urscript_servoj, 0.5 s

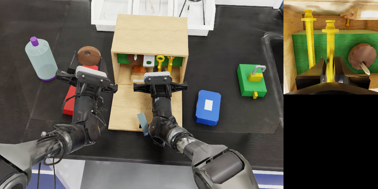R joints 34 144 -98 43 -44 -29, 603 -33 107, 99 9 -6, -9 100 0, 11. L joints -28 115 -64 -39 -58 53, 527 168 228, 99 9 6, -11 88 46, 63. Camera 17 -17 816, 56 4 -82, 7 -100 0
servoj([0.5905, 2.5194, -1.7050, 0.7435, -0.7653, -0.5124]) # right
rq_move(222) # right
servoj([-0.4806, 2.0133, -1.1084, -0.6873, -1.0177, 0.9183]) # left
rq_move(75) # left

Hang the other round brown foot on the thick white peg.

servoj([0.5838, 2.5491, -1.7503, 0.7626, -0.7249, -0.5445]) # right
rq_move(255) # right
rq_move(194) # left
